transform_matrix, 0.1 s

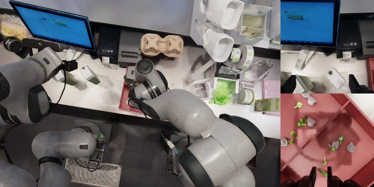R 364 22 72, -1 0 -100, 73 68 -1, 23. L 348 366 395, 46 2 -89, 0 -100 -3, 89. Camera 183 15 1104, 11 2 -99, 16 -99 0
right matrix: -0.680 0.733 -0.013 0.364 0.733 0.680 -0.005 0.022 0.005 -0.012 -1.000 0.072; gripper: 0.023
left matrix: 0.887 -0.004 0.462 0.348 -0.016 -1.000 0.022 0.366 0.461 -0.027 -0.887 0.395; gripper: 0.089

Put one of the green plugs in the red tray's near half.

right matrix: -0.684 0.730 0.001 0.366 0.730 0.684 0.000 0.020 0.000 0.001 -1.000 0.071
